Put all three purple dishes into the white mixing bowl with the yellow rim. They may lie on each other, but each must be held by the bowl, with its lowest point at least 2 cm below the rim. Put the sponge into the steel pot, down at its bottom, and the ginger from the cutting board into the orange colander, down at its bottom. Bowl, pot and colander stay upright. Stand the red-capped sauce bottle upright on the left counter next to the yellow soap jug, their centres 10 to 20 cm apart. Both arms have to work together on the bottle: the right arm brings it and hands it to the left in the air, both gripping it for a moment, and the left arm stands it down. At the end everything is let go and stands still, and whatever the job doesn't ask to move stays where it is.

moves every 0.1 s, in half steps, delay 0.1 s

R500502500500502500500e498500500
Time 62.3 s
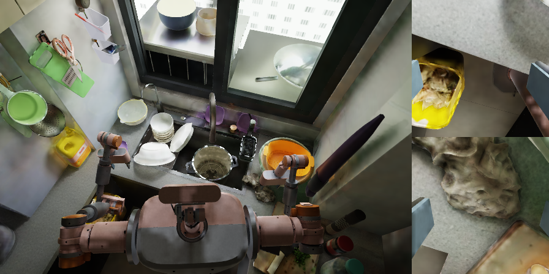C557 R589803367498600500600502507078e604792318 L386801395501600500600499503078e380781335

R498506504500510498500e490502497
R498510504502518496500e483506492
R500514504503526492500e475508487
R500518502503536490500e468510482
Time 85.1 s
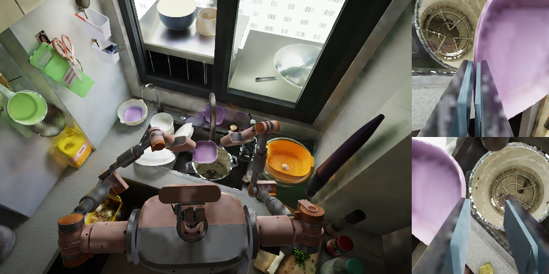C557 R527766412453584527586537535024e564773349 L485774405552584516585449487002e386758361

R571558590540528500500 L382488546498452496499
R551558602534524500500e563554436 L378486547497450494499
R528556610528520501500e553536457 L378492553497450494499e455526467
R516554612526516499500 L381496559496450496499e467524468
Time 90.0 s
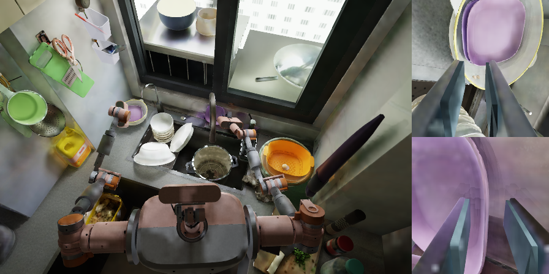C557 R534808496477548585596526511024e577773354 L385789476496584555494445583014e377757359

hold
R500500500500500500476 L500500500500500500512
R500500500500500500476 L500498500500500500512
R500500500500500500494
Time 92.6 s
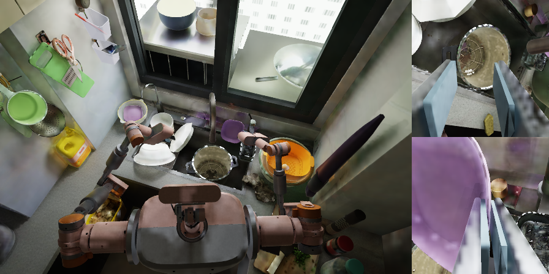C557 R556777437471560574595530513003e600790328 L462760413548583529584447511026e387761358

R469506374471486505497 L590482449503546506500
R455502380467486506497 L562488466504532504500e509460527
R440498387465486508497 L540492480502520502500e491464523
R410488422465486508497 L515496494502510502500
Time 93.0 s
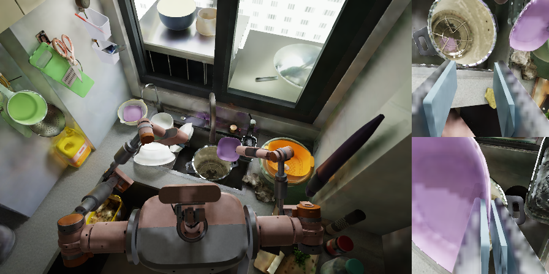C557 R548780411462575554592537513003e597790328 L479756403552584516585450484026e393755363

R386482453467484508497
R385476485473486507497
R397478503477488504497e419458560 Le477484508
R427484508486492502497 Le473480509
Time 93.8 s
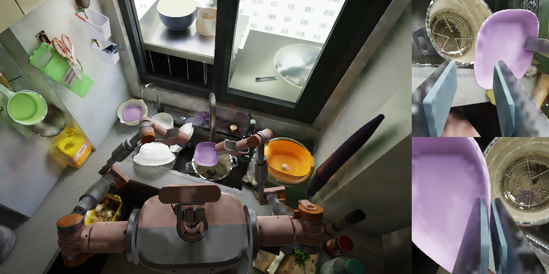C557 R519774404452583527587547511003e575781344 L480756403552584515585451481026e389751365

hold
hold
hold
hold
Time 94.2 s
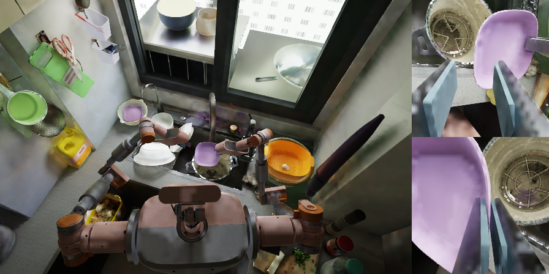C557 R519774403452583527588547511003e576781344 L480756403552584515585451481026e389751365

hold
L506510499
L510522497500500498500
L519544494501500494500
L527560491501500492500
L529564489499502494500e489536475
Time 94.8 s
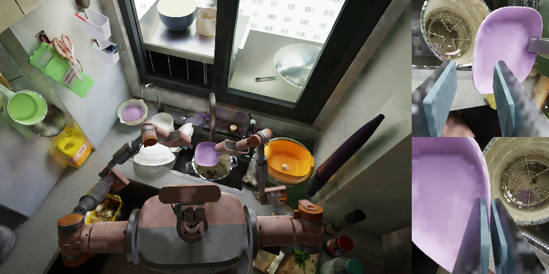C557 R519774403452583527588547511003e576781344 L483762403554583516584449482026e389754363

L527560491498502496500e490530479
L522550498
L522542500500500498500
L518530502
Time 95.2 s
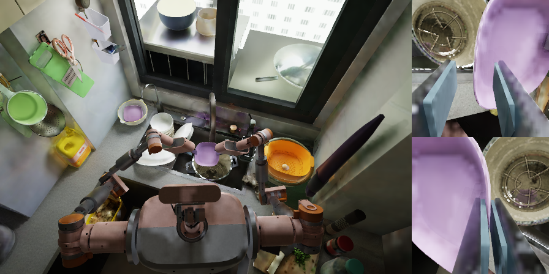C557 R519774403452583527588547511003e576781344 L488773402557581515582446481026e388761359

L514522502
L508512503
L502504500
hold
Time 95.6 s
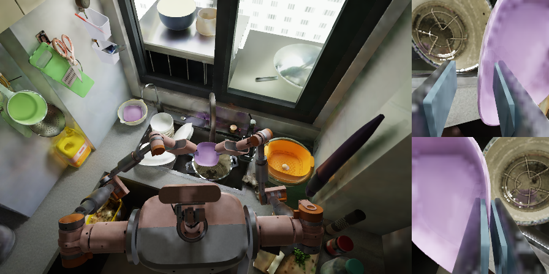C557 R519774403452583527588547511003e576781344 L490777402557581516582446482026e388763357

hold
hold
L500500500500500500474
L500500500500500500474
L500500500500500500493
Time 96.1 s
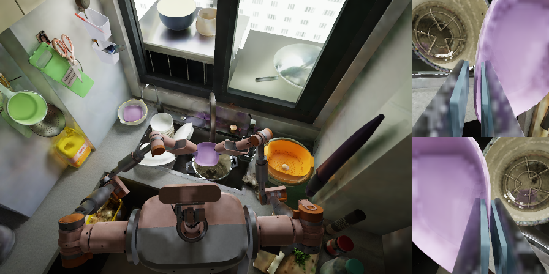C557 R519775403452583527588547511003e576781344 L491776402557581515582446480006e389763357

hold
hold
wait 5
R502496498500500500540
R504492496500500500540
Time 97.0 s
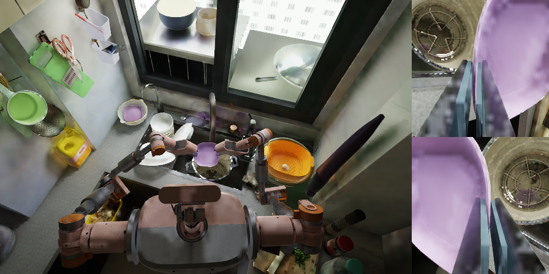C557 R519775403452584527588547511011e577780344 L491776402557581515582446481003e389763357

R527468493504502496540
R549444489509504495536e531478533
R560492519532514485524e562514489 L485496508500494500498
R563554547551524475506 L466494514500488500498
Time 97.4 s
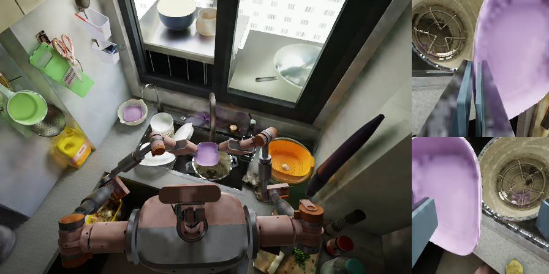C557 R526768403455583534589544511075e581780345 L491776402557581516582446482003e388763357

R565590545552530469500 L430488529498472498498
R564592541551530471500 L401486540494460495498
R571586512549536475500 L384484548494454495498
R580580483545542479500 L378482549494452495498
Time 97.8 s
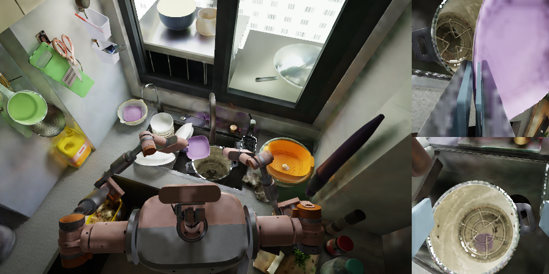C557 R539782414482568571597524502077e596791326 L475774409554580526582443503003e381765354

R585564443536544486500 L379486555496452496498
R587552417529546491500 L383492562496452496498e470514477
R583538402523544496500e499510341 L386500568494452497498e482512480
R578528396518542500500e490500350 L390504572494452495498
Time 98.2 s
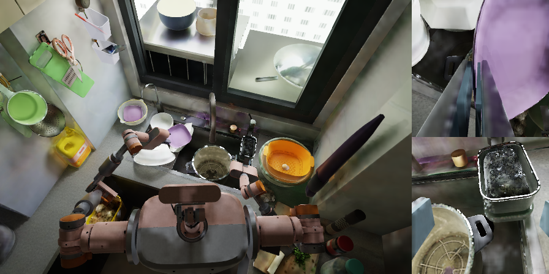C557 R558793403515547587594520473077e604797295 L451772421545580540574441533003e372767350

R578524394516544504500 L393512581494454495498
R576522394516542504500 L396518583494454495498
R576522394516542504500 L404522588494456497498
R578522396516542504500 L407524593494458497498e515496510
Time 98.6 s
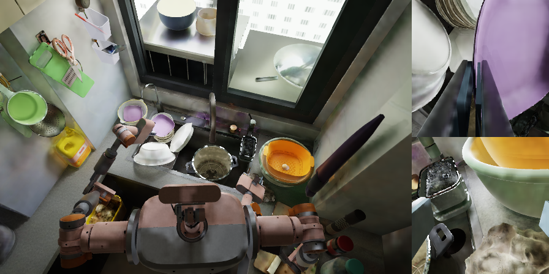C557 R575797382541536584580530448077e603795269 L430775437532581550556442558003e370767349

R578522396514542503500 L409526593494456495498e523492515
R578522396514542503500e485472420 L413528593494456495498
R580520396510544501500e476472429 L413528593496458498498
R582518396502546498500 L411526593496458498498
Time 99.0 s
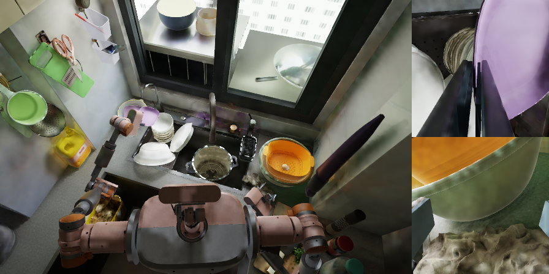C557 R591801361564529571558541430077e602790253 L410780457517582555533443575003e372764352

R583514398496546496500 L411528593494458495498
R583514398492546495500 L413528593494458495498
R585512399487548495500 L422532588494462497498
R587510401481548492500 L431538581496468498498
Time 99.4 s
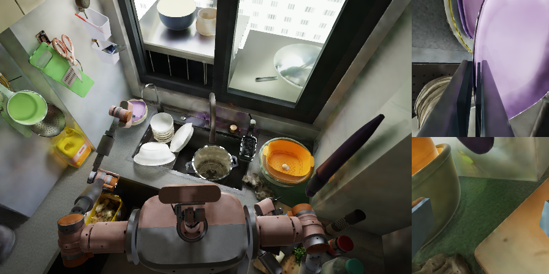C557 R608804340585528545533538414077e597786244 L391787476503584555507445583003e376755360

R589506401475550491500 L453552565498478498498e534448536
R591504401471550491500 L472566551498488500498e535452530
R589506403471550491500 L490568535
R589506403471550491500 L496566522
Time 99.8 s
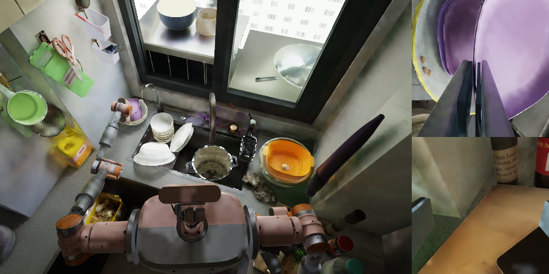C557 R627805320596526507502520402077e593785242 L382798489496584553494446584003e381745367

R580504412475544491500 L501554510
R571502421477540491500e497502508 L502548502
R548502445483528494500e497502506 L502536500
R530502465490518497500 L502528500
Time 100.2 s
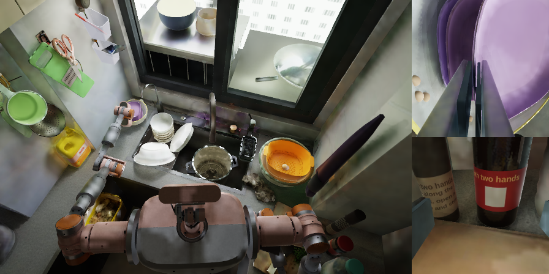C557 R642805303595519474473504404077e593786244 L382809491496585553493447584003e384742368

R514500485494508499500 L500514500
R505500494
hold
hold
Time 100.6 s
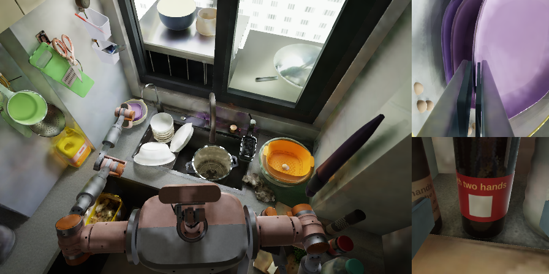C557 R645806300593517468468500405077e593786244 L382811491496585553494447584003e385742369

hold
L500500500500500500514
L500500500500500500511
hold
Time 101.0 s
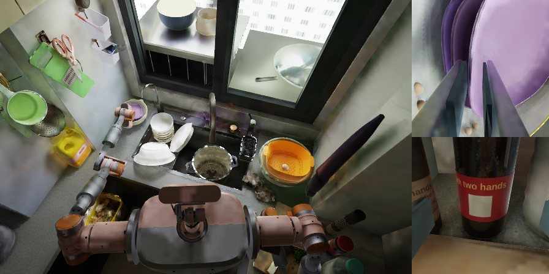C557 R645806300593517468468500405077e593786244 L382811491496585553494447584012e385742369

hold
hold
hold
R510504497 L501488494
R523508494 L501478488
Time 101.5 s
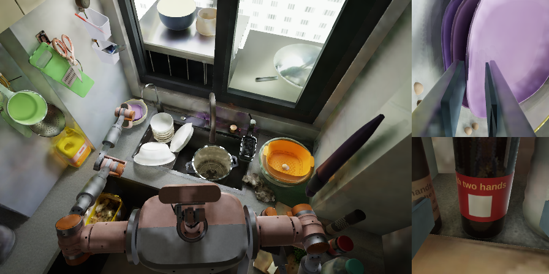C557 R645806300593517468468500405077e593786244 L382811491496585553494447584014e385743368

R538512488 L504444466
R548514483 L504414446
R550510483 L502408444
R548508483 L502414448
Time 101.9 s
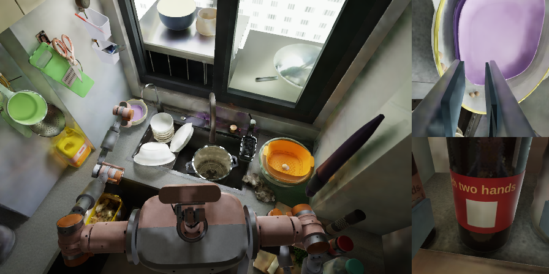C557 R652808297593518468468500405077e597784242 L385798483496585553495447585014e381751363

R546508485 L502438464
R544506485 L500460478
R536504488 L501484490
R527504491 L498496496
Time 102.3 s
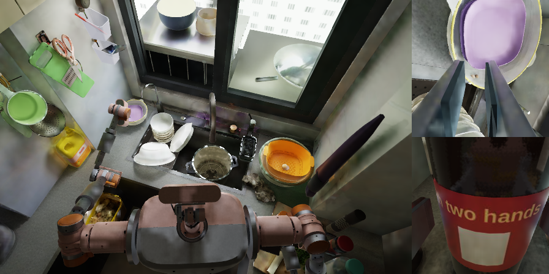C557 R661810295593517468468500405077e602781239 L385787477496584553495446584014e378755361

R513502495
R504500498
hold
hold
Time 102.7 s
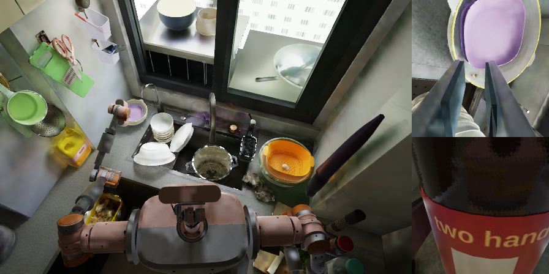C557 R664810294593517468468500405077e604781238 L385787476496584554495446584014e378755361

R500500500502500500472 L500500500500500500540
R500500500500500500472 L500500500500500500540
R500500500500500500483 L500500500500500500540
R500500500500500500483 L500500500500500500524
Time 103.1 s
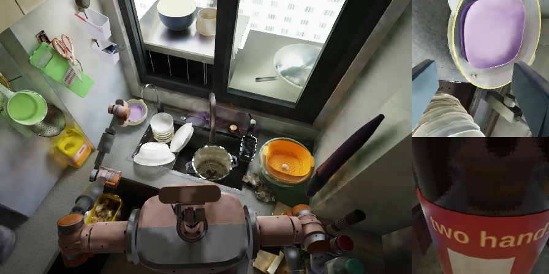C557 R664810294593517468468500405067e604780238 L385787476496584553495446584061e378755361

R500500500500500500483 L500500500500500500510
hold
hold
hold
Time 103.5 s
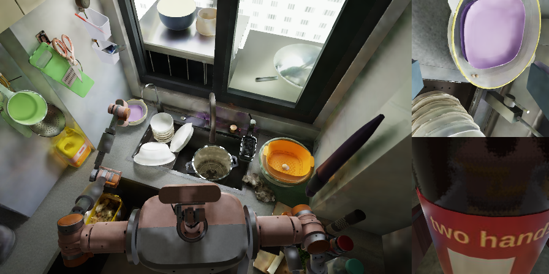C557 R664810294593517468468500405067e604780238 L385787476496584553495446584077e377755360

hold
R500486500 L509496493502508500500
R498474500 L518492486504518502500
R485454504 L535484470509536507500
R475436509 L549476455515552512500
R443440522502496498490 L558474446517560512500
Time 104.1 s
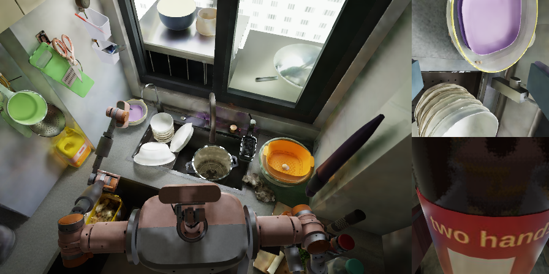C557 R662804294593518468468499405067e603781238 L390784472504582558513442581077e374759356

R418450531502494498490 L558472446519562512500
R406462546502486500490 L558472446519562512500
R405466558502480500490 L558472444517562512500
R405476580502466500490 L558470444517562512500e467508474
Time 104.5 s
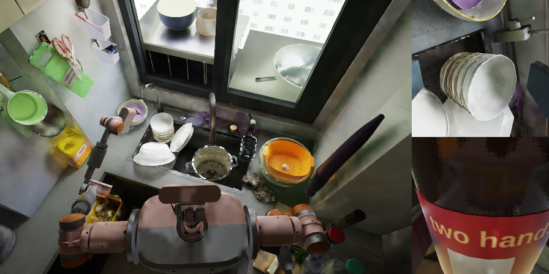C557 R646795301595517474474498403067e597784241 L403778461525575561552436557077e364765348

R407484597502454500490 L558470444517560512500e470502481
R410492605502448500490 L560470444517560510500
R412494607502446500490 L560472444517562512500
R412494609500444500490e492504503 L562474446519562510500
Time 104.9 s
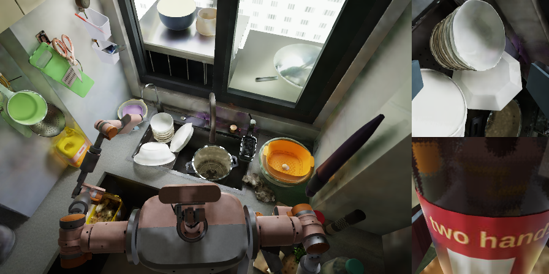C557 R627792320598518506506499400067e592786244 L416772449545571554576438518077e357765344

R410492607500446500490e497504506 L566474447521560506500
R410492605500446500490 L568476449524560505500
R410492607502446500490 L572480449526560503500
R408492605502446500490 L576484452526558497500e516508504
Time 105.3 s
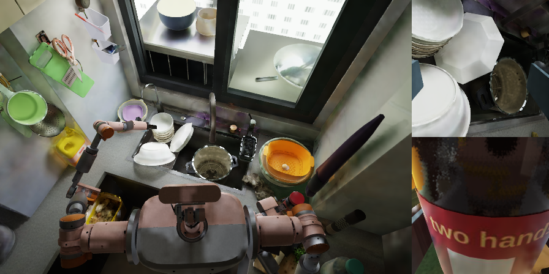C557 R609791342588519543544499410067e593787246 L430767438563566541577444471077e353763344

R405490600502446498490 L577486454527558495500e525512507
R397490593502446498490 L581488458529556491500
R394490589500448500490 L583492459529556489500
R389490580500450500490e513510526 L585496459530554485500
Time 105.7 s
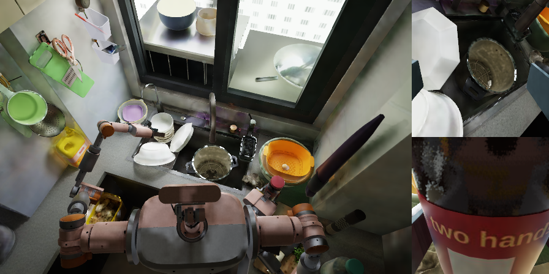C557 R589791363565519574575499434067e598790252 L445765428579556524554454430077e357764345

R385488574502450500490e511510527 L587498461530554483500
R380490565502452500490 L586500463530554481500
R379490561502452500490 L588498465528554479500
R375490559502452500490 L588500465528554479500
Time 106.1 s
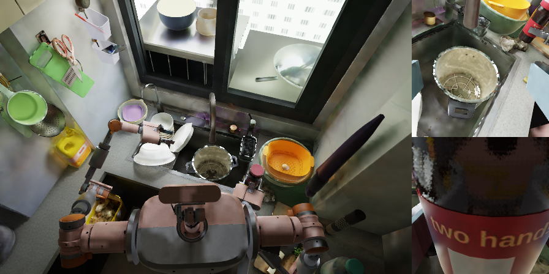C557 R564790377535519592594499465067e601792259 L463764420591542501515471405077e367765349

R375488559502454500490 L588500463528554479500e590484540
R375488559502454500490 L580498466526548483500e586476540
R377488559502452502490 L573496472522542484500
R377488559502452502490 L550496481515528490500
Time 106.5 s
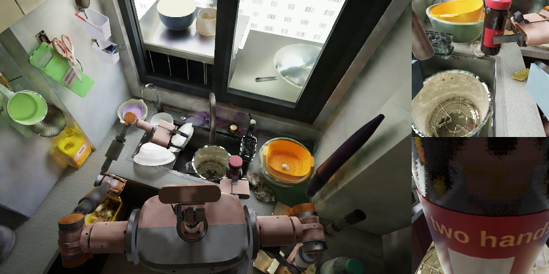C557 R538789389502520598600500498067e603796272 L479765413591533475476494403077e383761357

R377486559502454500490e506510597 L532498487509516495500
R390488552502460500490e504504597 L515500494504508498500
R404488548502464502490 L504500498
R434490535502474500490 Le485490504
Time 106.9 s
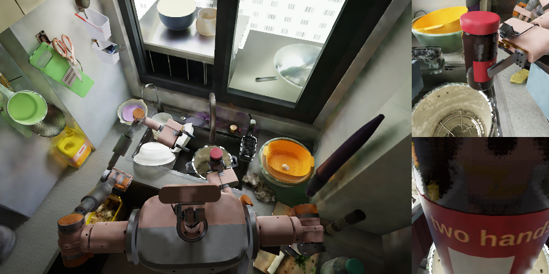C557 R514788400471520594595500530067e604797290 L486764410589531467465500406077e390757361

R459490524502484500490 Le483490506
R481494510502492500490
R494496503
hold
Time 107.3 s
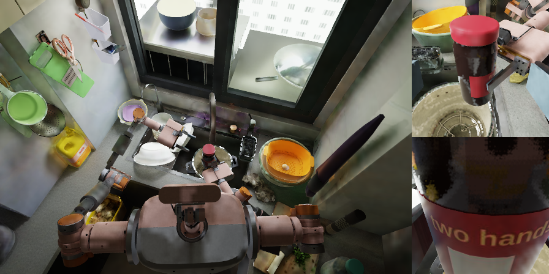C557 R507787404461519590592500539067e606797300 L485764410589531466465500406077e388756361

R500496500
R500496500
hold
hold
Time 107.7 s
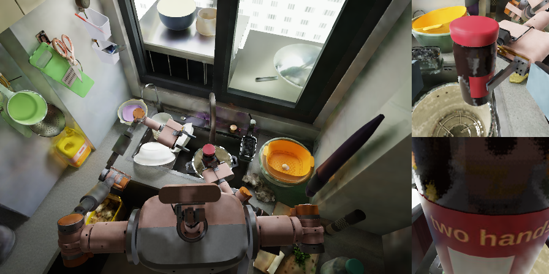C557 R507787404461519590592500539067e606797300 L486764410589531466464500407077e388756361

hold
L508506497
L519512494
L536520488
L546530483
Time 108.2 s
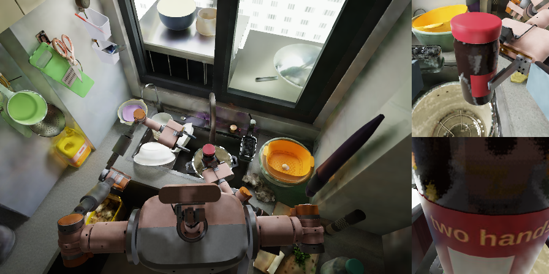C557 R507787404461519590592500540067e606797300 L487766410589531467465500406077e389757361

L553530480
L551526479
L546520481e510504497
L544518481e506500501
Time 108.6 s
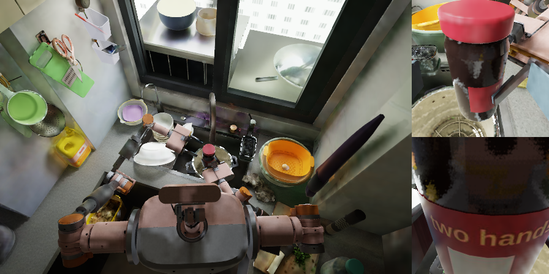C557 R507787404461519590592500540067e606797300 L497772406589531467465500406077e394760359

L540516482
L540514484
L532512485
L523508488
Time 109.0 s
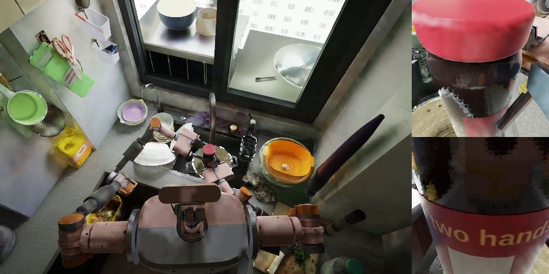C557 R507787404461519590592500540067e606797300 L505774403589531467465500406077e396760359

L513504495e493494505
L504502498e489492507
hold
hold
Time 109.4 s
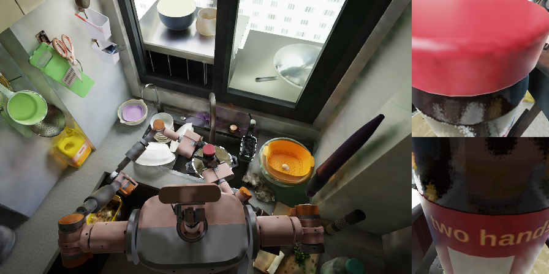C557 R507787404461519590592500540067e606797300 L509775401589531466464500407077e397760359

hold
hold
L500500500500500500473
L500500500500500500473
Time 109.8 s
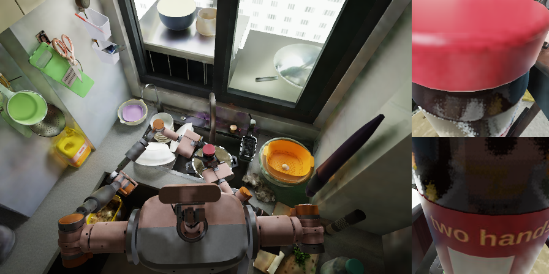C557 R507787404461519590592500540067e606797300 L509775401589531466465500406072e396760359

L500500500500500500484
L500500500500500500484
L500500500500500500484
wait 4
R500500500500500500514
R500500500500500500512
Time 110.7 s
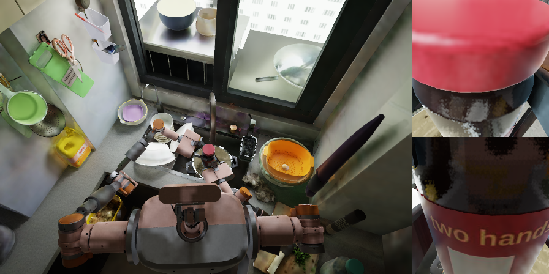C557 R506787404461519590592500540070e606797300 L509775402589531467465500406067e396760359

R500500500500500500505
R498504498 L502496500
hold
hold
